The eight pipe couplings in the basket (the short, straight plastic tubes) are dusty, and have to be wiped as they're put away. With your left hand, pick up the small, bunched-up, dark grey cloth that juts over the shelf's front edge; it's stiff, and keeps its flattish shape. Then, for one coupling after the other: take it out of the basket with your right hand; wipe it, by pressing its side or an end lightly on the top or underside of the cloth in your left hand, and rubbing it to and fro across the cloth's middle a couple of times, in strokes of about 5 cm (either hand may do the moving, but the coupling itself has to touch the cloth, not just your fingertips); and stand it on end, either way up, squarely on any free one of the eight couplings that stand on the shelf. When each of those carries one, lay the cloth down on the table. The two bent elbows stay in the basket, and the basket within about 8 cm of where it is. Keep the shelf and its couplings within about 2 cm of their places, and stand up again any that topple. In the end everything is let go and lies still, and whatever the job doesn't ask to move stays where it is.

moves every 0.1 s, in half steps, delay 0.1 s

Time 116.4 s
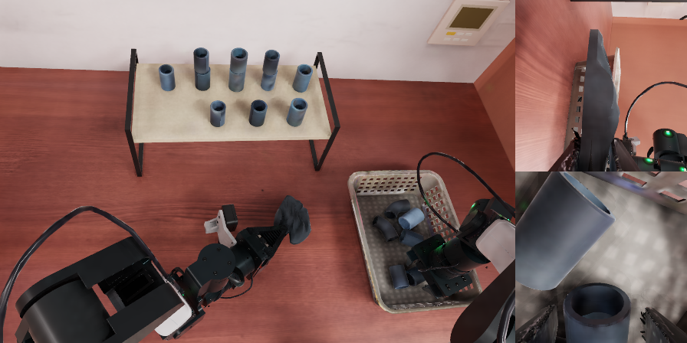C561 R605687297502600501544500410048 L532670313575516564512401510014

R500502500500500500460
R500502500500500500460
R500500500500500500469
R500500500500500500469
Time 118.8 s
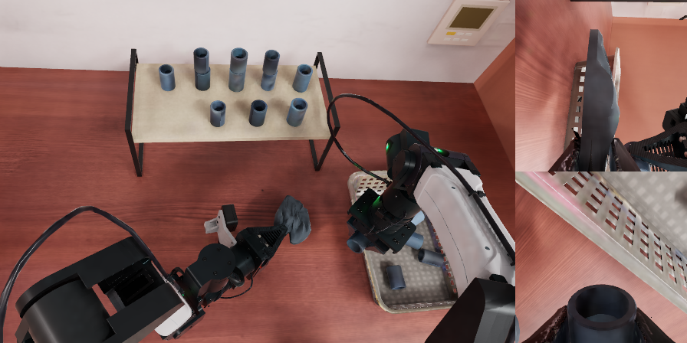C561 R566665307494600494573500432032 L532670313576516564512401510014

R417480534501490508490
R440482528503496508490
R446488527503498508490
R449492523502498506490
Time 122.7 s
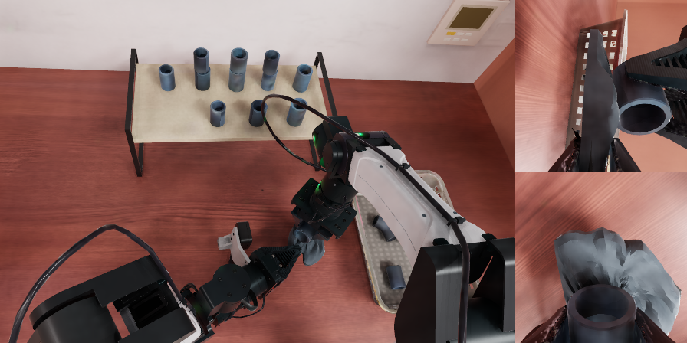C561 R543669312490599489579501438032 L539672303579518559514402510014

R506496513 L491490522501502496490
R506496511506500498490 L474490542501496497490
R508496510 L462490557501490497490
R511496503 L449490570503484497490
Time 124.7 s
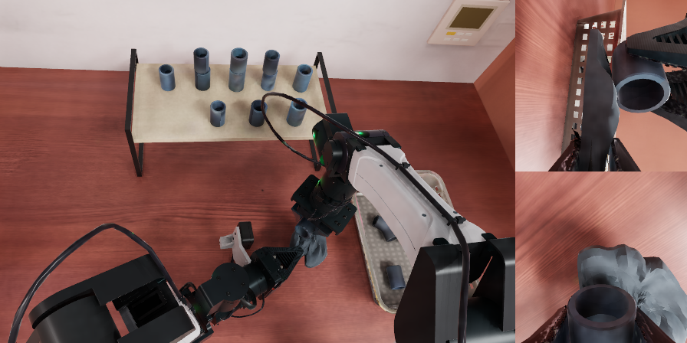C561 R543669315491599493579503439032 L539671303581517556513401511014

R501500491 L430494593502472499490
R505500490 L440494579504474499490
R509502489496500495490 L456494557504478501490
R509502491498500494490 L487494519504488501490
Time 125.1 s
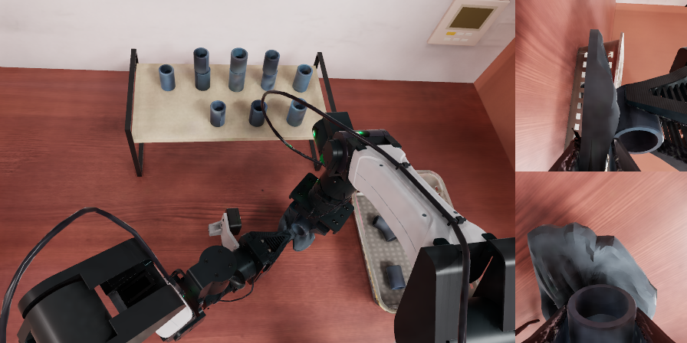C561 R541669315487599493579506439032 L533671310579517559512401512014

R511502494498500494490 L509494495504494501490
R509502495 L523494473503500501490
R506502498 L533494460503504501490
R499502504 L541494446502510499490
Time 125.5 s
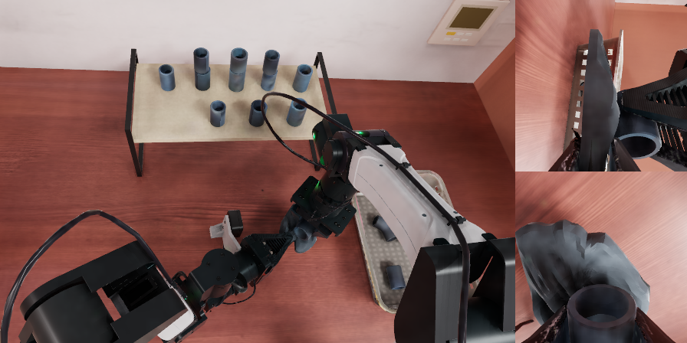C561 R543669312491599490579501439032 L535671308578517560513401511014

R496498508 L551492432504518499490
R494478513509494503490 L544490441503518497490
R491458518516488505490 L535490454503518497490
R480432530527478506490 L514492485501510497490
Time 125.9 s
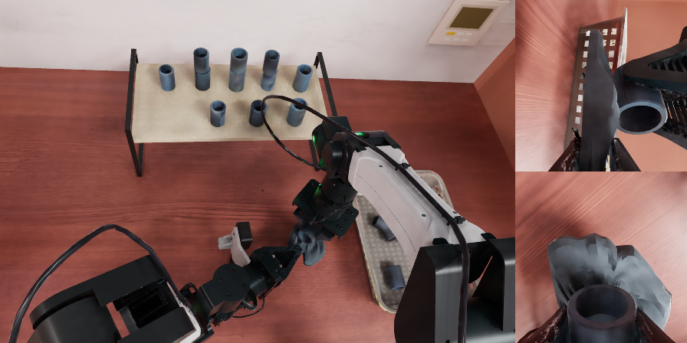C561 R545669312494599489580498440032 L539671302580517558513401510014

R468412544536472507490 L496496508500504500490
R468422542532476506490 L494504513
R459424547531474504490 L495504510
R449428551532472502490 L493504511
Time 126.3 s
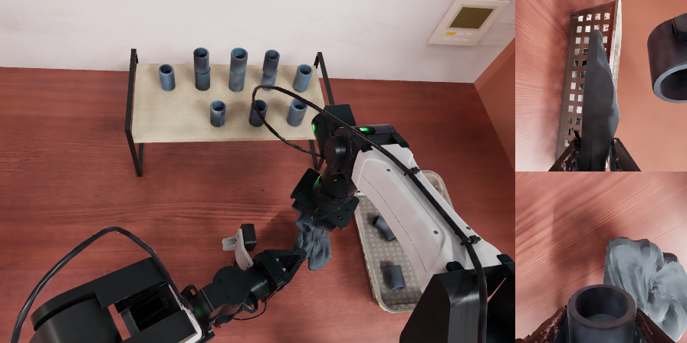C561 R541661316493600500586506450032 L541670301582515555512401509014

R449434551532474502490 L494504513
R446434552534472501490 L494504513
R441428558537472503490 L492504513
R445430556535474503490 L493504511
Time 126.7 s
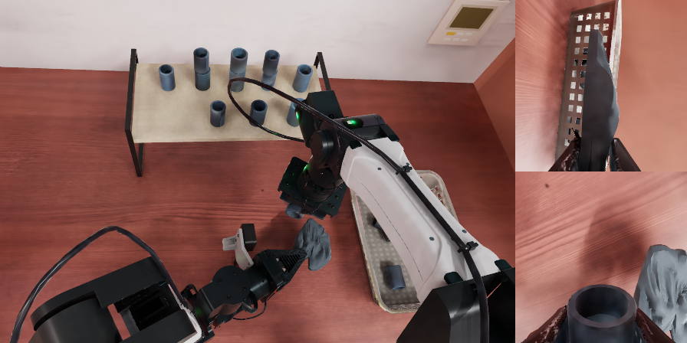C561 R533655322493599511593510464032 L540670301582516555512401510014

R443428557537474503490 L496500508
R439430558536472501490
R442434553534474501490 L501496502
R438436554534472501490 L501494502
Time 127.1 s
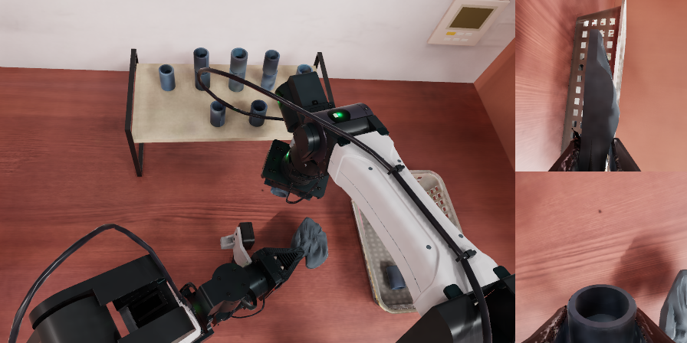C561 R525647329491596526597515479032 L540671302581517556513401510014

R437438557534472499490 L501496502
R440442554529474499490
R436446555531474498490
R431448559534472499490
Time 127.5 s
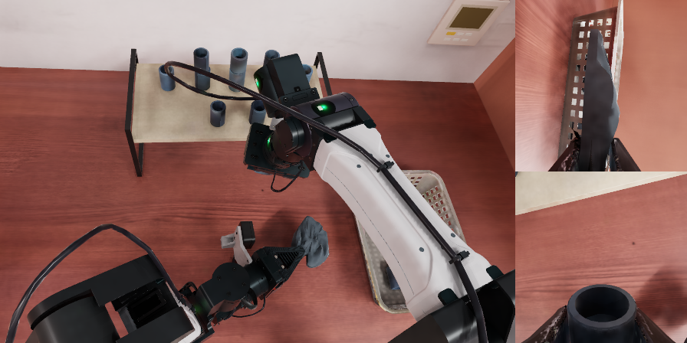C561 R517641335488592537599515494032 L540670302581516556513401510014

R435452553532474500490
R434456554531474498490
R429460558533474497490
R428462556531476498490
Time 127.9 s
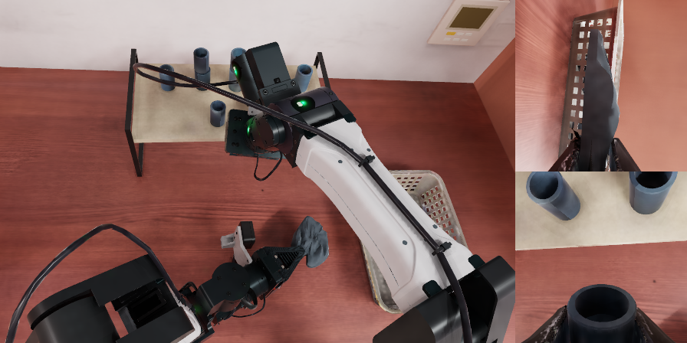C561 R507637344483585549599514509032 L540670302581516556513401510014

R427464554531476498490
R425462559534476499490
R428462556532476500490
R425462552531476498490
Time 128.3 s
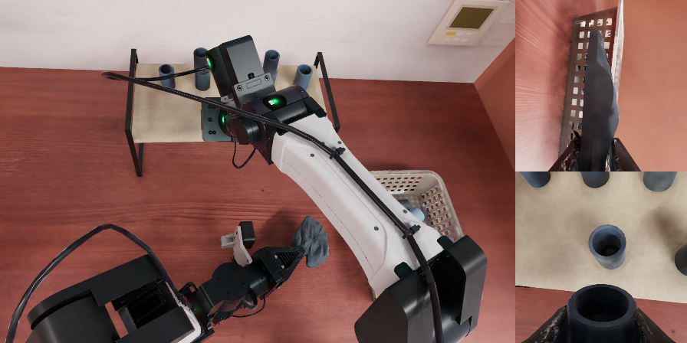C561 R497636352478578559597511522032 L540670302581516556513401510014

R425462552532476500490
R425460552532476500490
R444466535523482501490
R451466531521484499490
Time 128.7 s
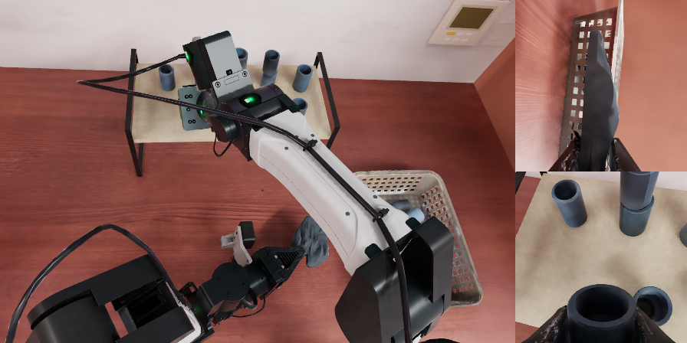C561 R488634358473570566595506532032 L540670302581516556513401510014

R453464530522486501490
R451462531522486503490
R456468525518488503490
R461468521516490503490
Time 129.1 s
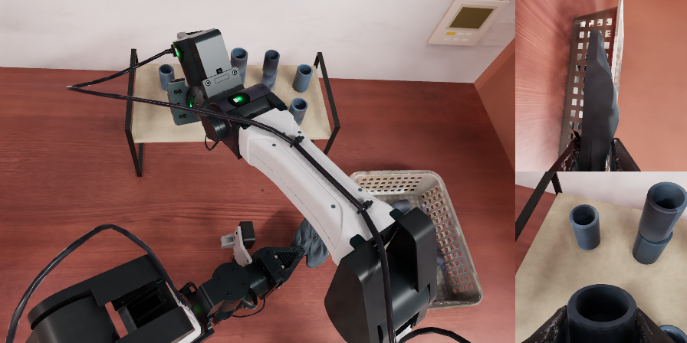C561 R483634362470566569593502538032 L540670302581516556513401510014

R463466521514490504490
R464466518514490504490
R464464518515492506490
R463466516515492506490
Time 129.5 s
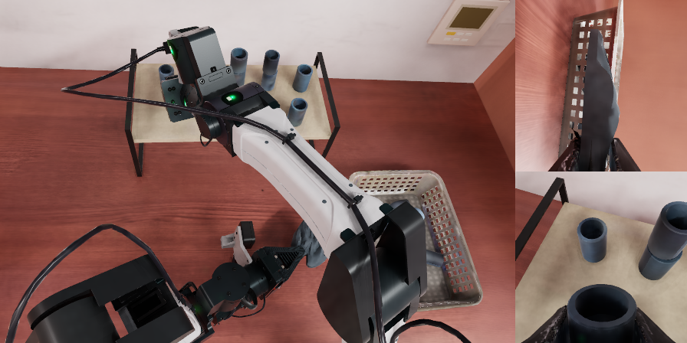C561 R480633365468563571591500541032 L540670302581516556513401510014

R465468516513492506490
R472468511510492505490
R476468510508494506490
R477468508508494506490
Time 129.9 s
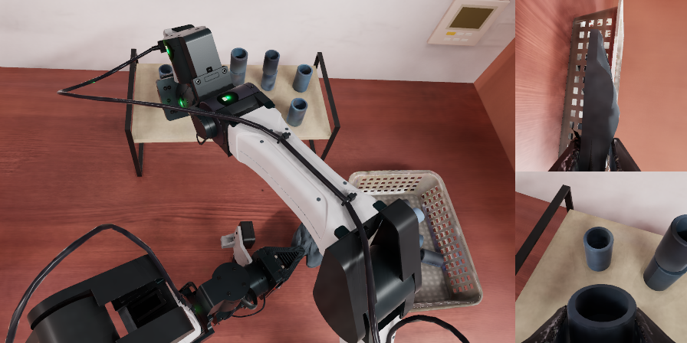C561 R479633366468562572591499542032 L540670302581516556513401510014

R477468508508496506490
R479472507506496506490
R479472507506496506490
R482476504506496506490
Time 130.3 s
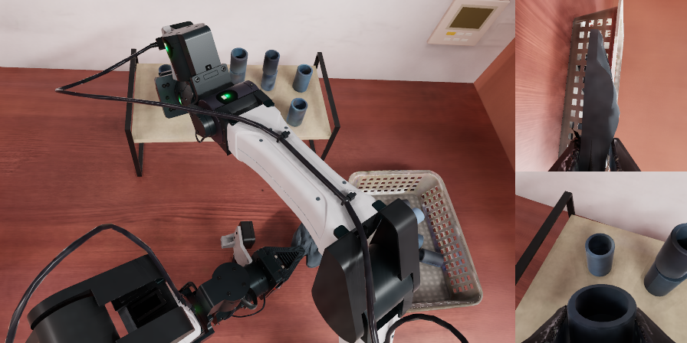C561 R478631367467560573591499542032 L540670302581516556513401510014

R486486503504496505490
R491494499
R496498499
hold
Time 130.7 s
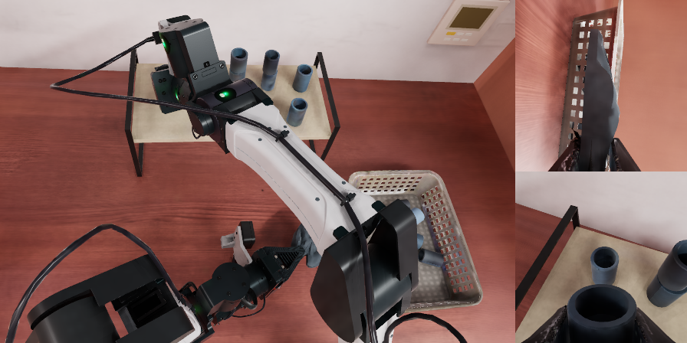C561 R477629367465558574590499543032 L540670302581516556513401510014

hold
hold
hold
hold
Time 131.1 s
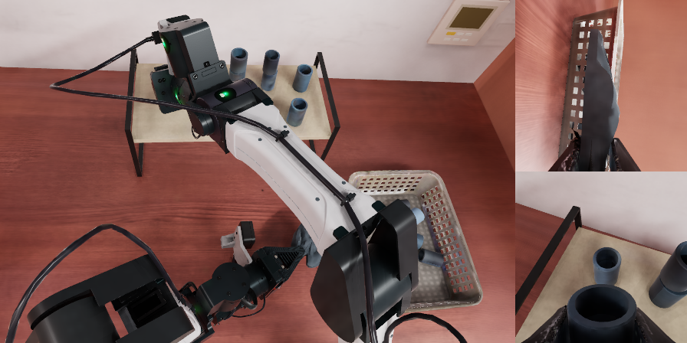C561 R476629367465558574590500544032 L540670302581516556513401510014

hold
R497500509509502503490
R494498519519506506490
R495512523525510506490
R497528524527512506490
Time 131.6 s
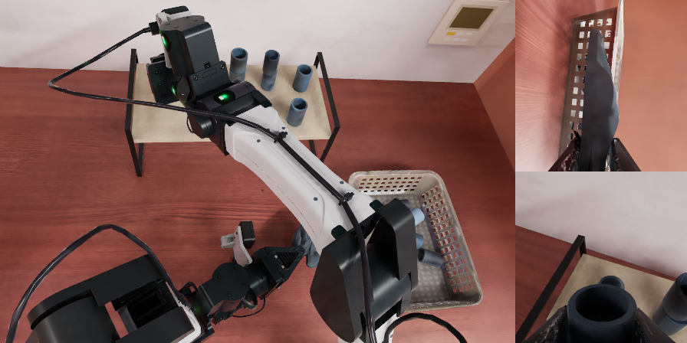C561 R473624371460544580590501543032 L540670302581516556513401510014

R501530529530516507490
R503536533529518505490
R503546535528520503490
R501550535528520503490
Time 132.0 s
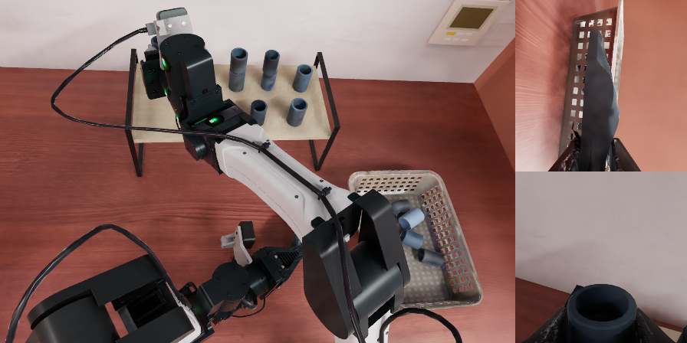C561 R470621378462517591592502539032 L540670302581516556513401510014

R502548537529520505490
R502546537529520505490
R506558525515516499490
R509560514501512496490
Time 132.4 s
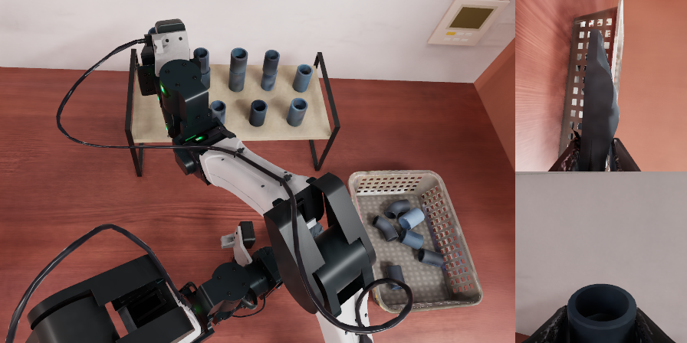C561 R468624383467498594594502533032 L540670302581516556513401510014

R510538505499508496490
R511524501499508498490
R509532501497506497490
R509544501494506496490
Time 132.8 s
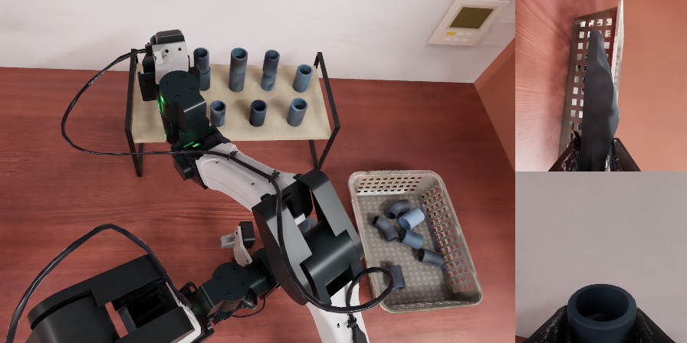C561 R468628384469495595595501531032 L540670302581516556513401510014

R506548500494504496490
R508548499495504497490
R508546499494504496490
R508546499492504494490
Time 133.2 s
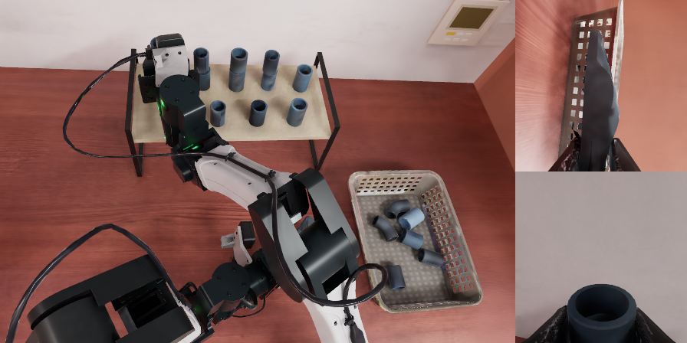C561 R468630384469494595595501531032 L540670302581516556513401510014

R510540499492504494490
R510536499492504496490
R509536497492504496490
R510534499492504496490
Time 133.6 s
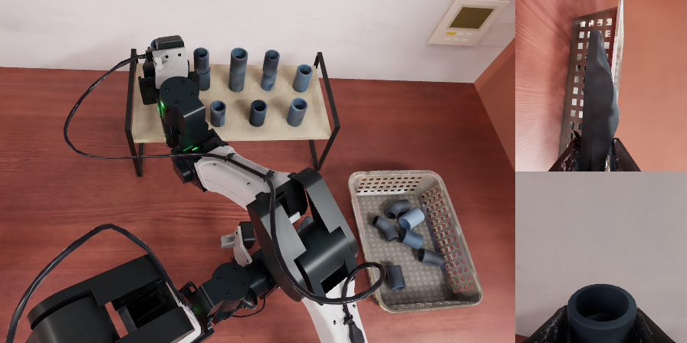C561 R468632384469496595595500531032 L540670302581516556513401510014

R508526499495504497490
R506516500
R504510501
R503506501
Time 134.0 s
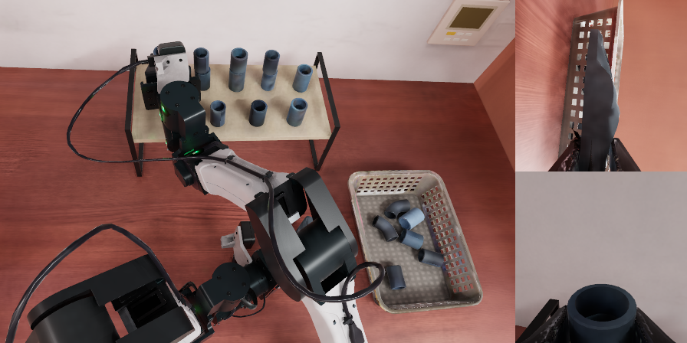C561 R469635384471498596596500529032 L540670302581516556513401510014

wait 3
R500506500
R500512500
R500512500
R500508500
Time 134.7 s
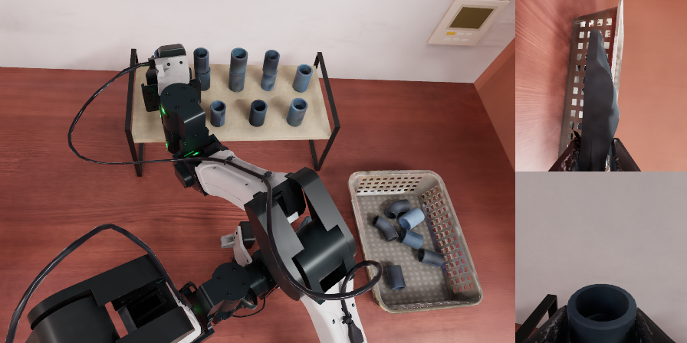C561 R469637384471498596596500529032 L540670302581516556513401510014

R500500500500500500515
R500500500500500500515
R500500500500500500512
hold
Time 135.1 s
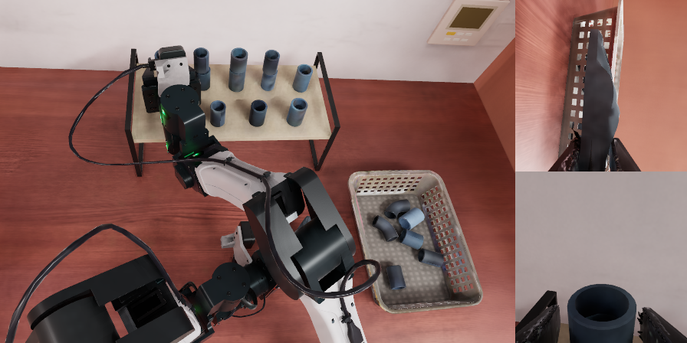C561 R469637384471498596596500529045 L540670302581516556513401510014

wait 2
R500454500508500504500
R502408499514500510500
R509410478507504502500
R519412456499508492500
R537404435495510485500
R549398425494512483500
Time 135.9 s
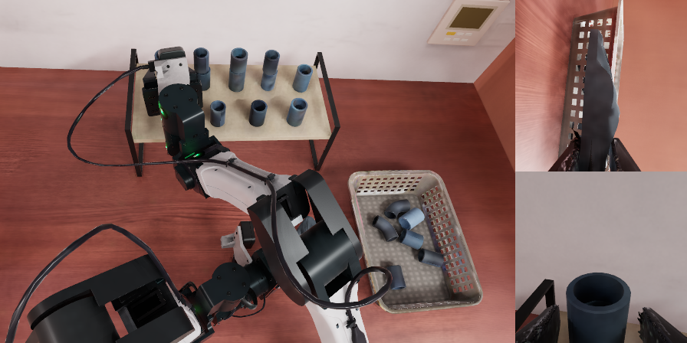C561 R471636379473507596596495527046 L540670302581516556513401510014

R549406437497512486500
R563426449497514484500
R573450454492514482500
R582464454489514480500
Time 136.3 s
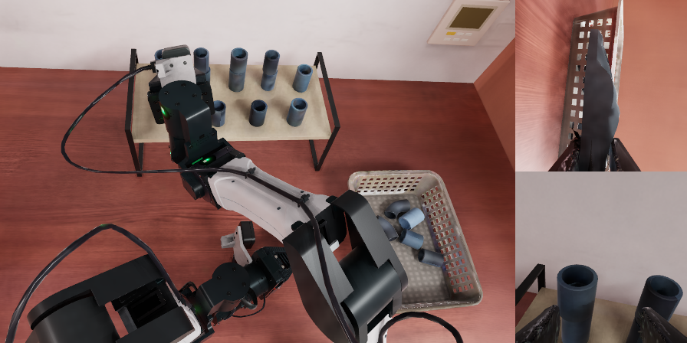C561 R480631370480519596596485522046 L540670302581516556513401510014

R586456454492514482500
R587454452492514482500
R590454455491514484500
R594458458489514485500
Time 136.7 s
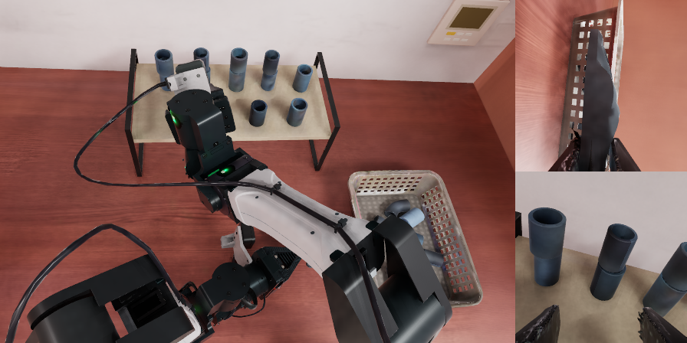C561 R489633362487531594595475521046 L540670302581516556513401510014

R596460460489514487500
R596462460487514487500
R569460473496510493500
R568462475496510495500
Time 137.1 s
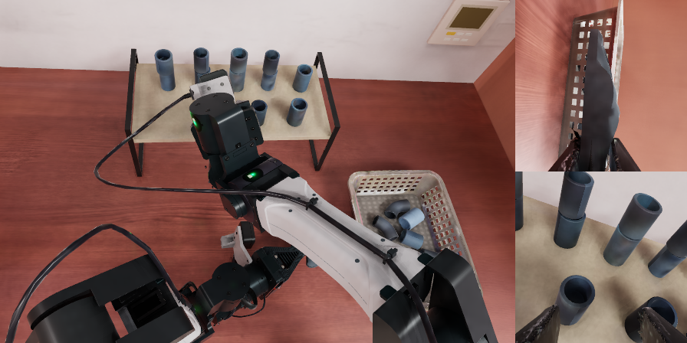C561 R502633355496543590593467519046 L540670302581516556513401510014

R575474466489510493500
R590478460484512491500
R567466473495510497500
R565468472494508500500
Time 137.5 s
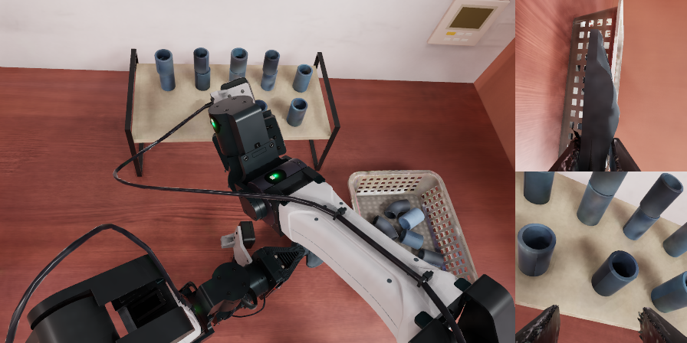C561 R513634349505553585591462519046 L540670302581516556513401510014

R572484463487510498500
R583490458482510497500
R560480472491508505500
R558482470492506507500
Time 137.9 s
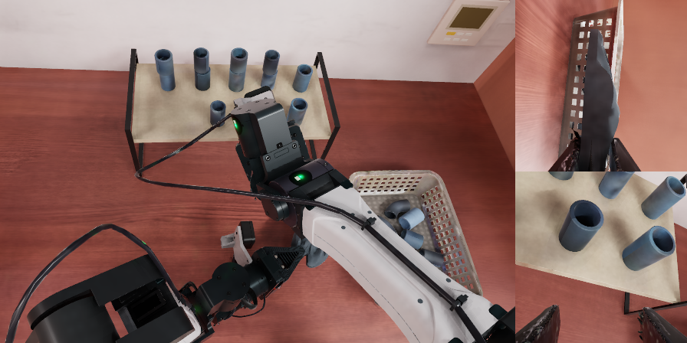C561 R523636343512561578589459519046 L540670302581516556513401510014

R563490462485508505500
R575498454480508504500
R553486470492506507500
R551488468491506509500
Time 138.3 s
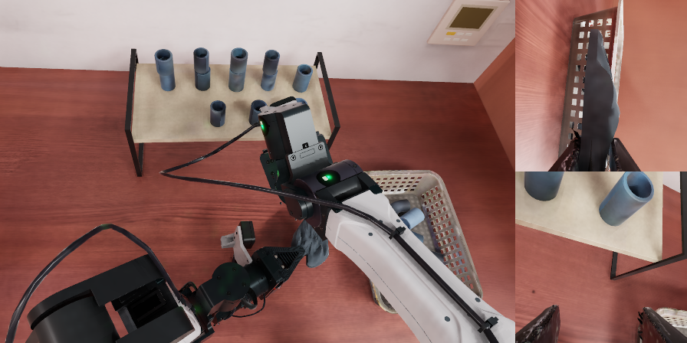C561 R535639337517570570589460519046 L540670302581516556513401510014

R559496461484506508500
R573502454481508506500
R551492468490504508500
R548494467488502508500
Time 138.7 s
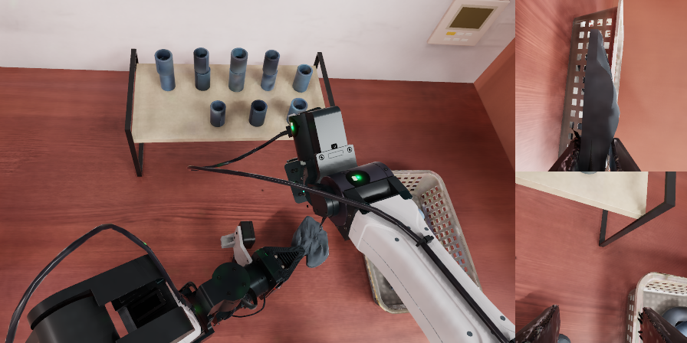C561 R545641331520578560591462518046 L540670302581516556513401510014

R556498460484502509500
R569502454482504510500
R546494466489500510500
R543496465489498510500
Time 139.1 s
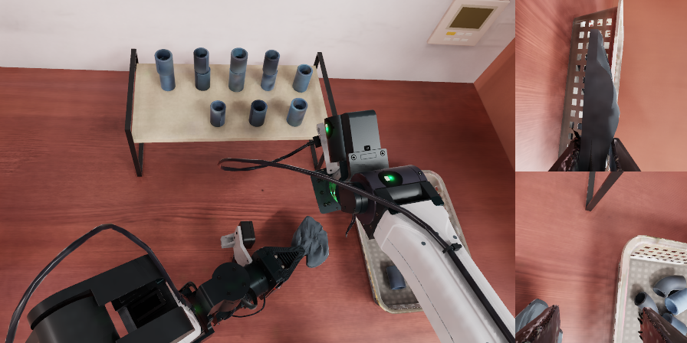C561 R555644325521584549593466518046 L540670302581516556513401510014

R550502460485500511500
R565504453483502512500
R544498466489500512500
R541498465490498514500
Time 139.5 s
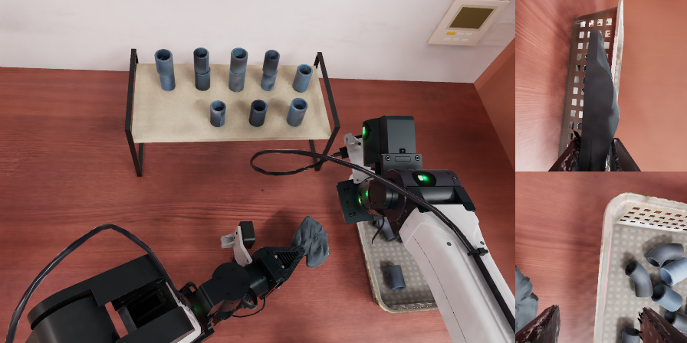C561 R564647320520590539594471517046 L540670302581516556513401510014

R546502461489498516500
R561504454487502517500
R540500468492498513500
R538502468491496516500
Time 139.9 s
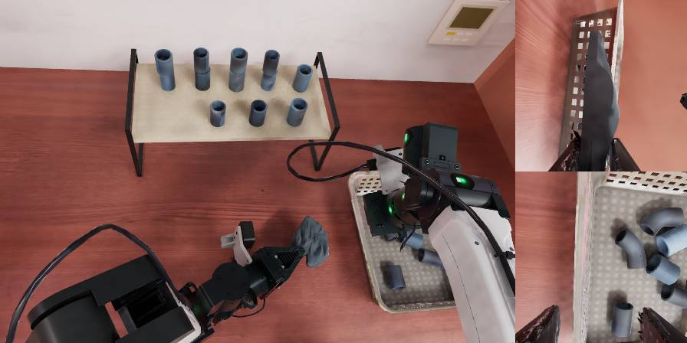C561 R575650313516595528597479515046 L540670302581516556513401510014

R545506464489498518500
R558510460485502520500
R539502477492498515500
R540496482497496516500
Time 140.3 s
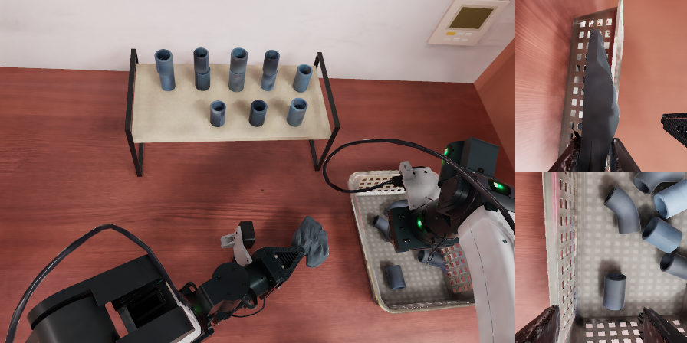C561 R584654305509598516599489512046 L540670302581516556513401510014

R545490483499498517500
R551492481497500518500
R542492488499498515500
R529486499503496509500
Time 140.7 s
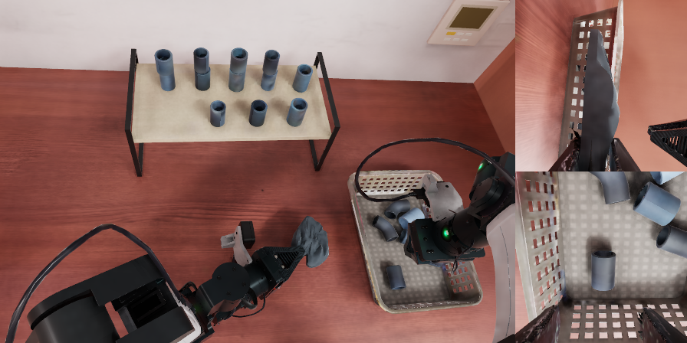C561 R592657300501600509600498509046 L540670302581516556513401510014

R514492504504496505500
R504496507505496503500
R504502507503498503500
R501506504501498502500
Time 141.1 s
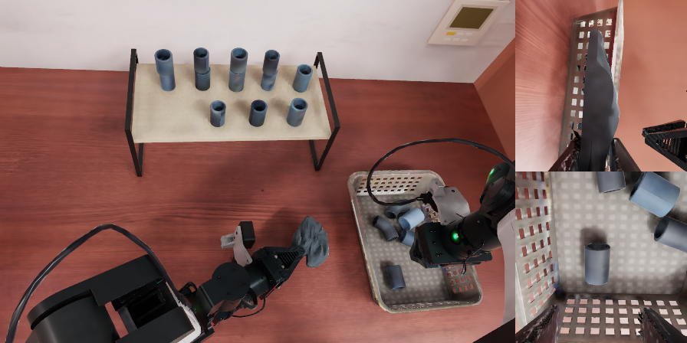C561 R594658299499600507599500510046 L540670302581516556513401510014

R501508504
R500510500500498500500
R499512498
R499512496496498501500
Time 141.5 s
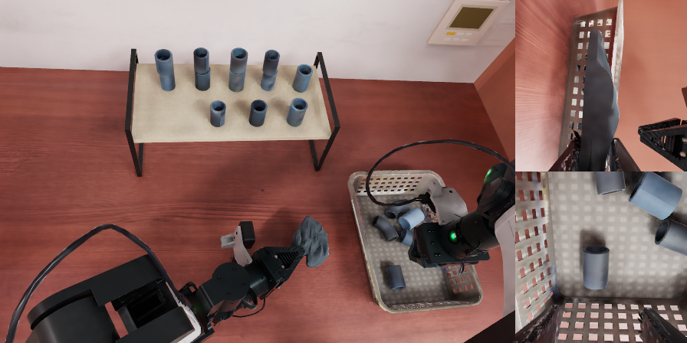C561 R594661300499600506599500510046 L540670302581516556513401510014

R499506498
hold
hold
R500496500
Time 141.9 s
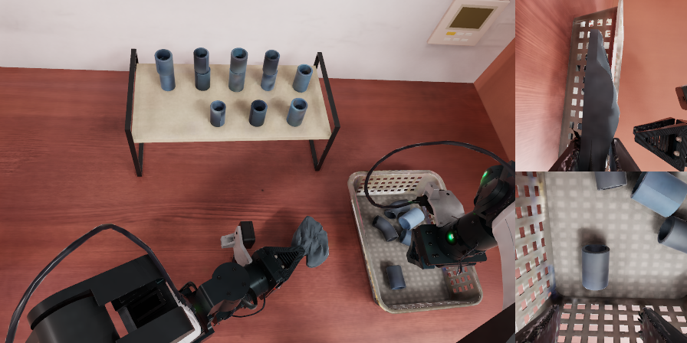C561 R594662299499600504599501510046 L540670302581516556513401510014

R500496500
R500496500
R500496500
R498496501
R498496501
R498496501
R498496501
R498496501
R498496501
R498496501
R498496501
R498496501
hold
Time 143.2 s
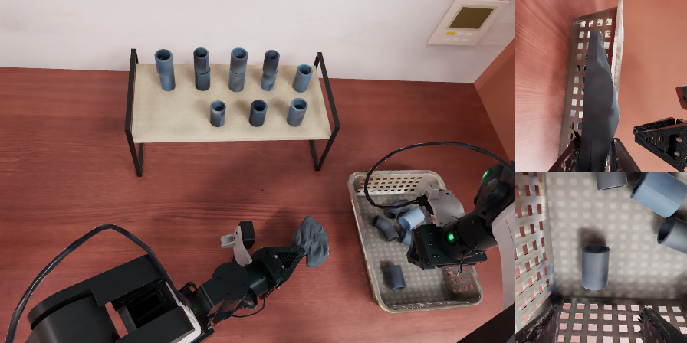C561 R594662299499600505599501511046 L540670302581516556513401510014

hold
hold
hold
R499522496494502500500
R495544491487502498500
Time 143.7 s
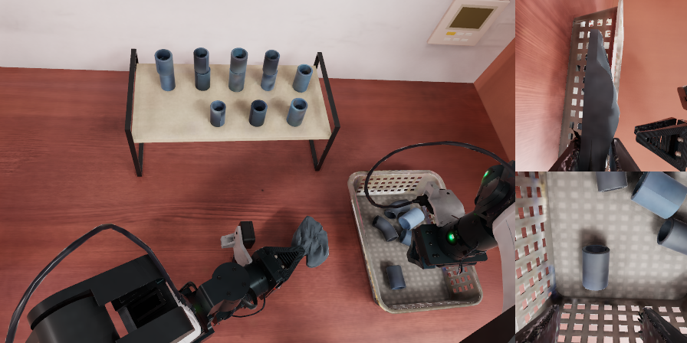C561 R594662299498600505599501511046 L540670302581516556513401510014

R494572487478504497500
R494588483472504497500
R498580482473506496500
R501568483477506495500
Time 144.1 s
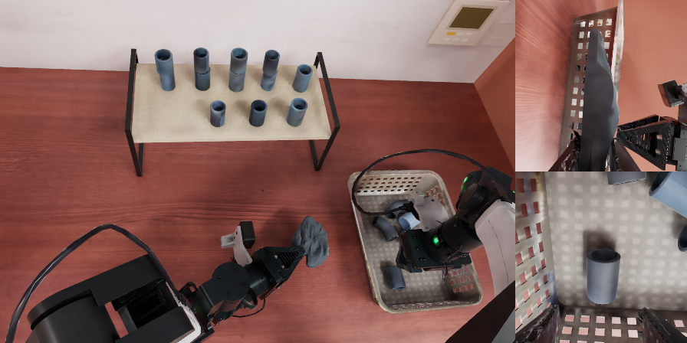C561 R592671298498600498599503511046 L540670302581516556513401510014

R504558488484506495500
R503558489486504496500
R502546487486504496500
R501540489489504497500
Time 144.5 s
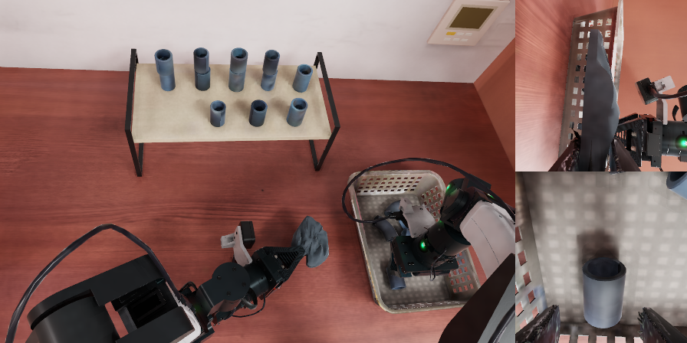C561 R592679297499600493599502510046 L540670302581516556513401510014

R503536491491504497500
R503536491491504497500
R503534489491502497500
R503532491493502498500
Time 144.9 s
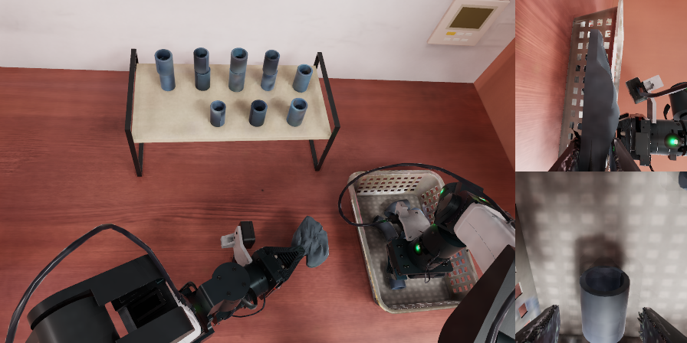C561 R592683297499600492600502509046 L540670302581516556513401510014

R501532491493502498500
R501532489491502499500
R501526489491502499500
R501522491491502499500
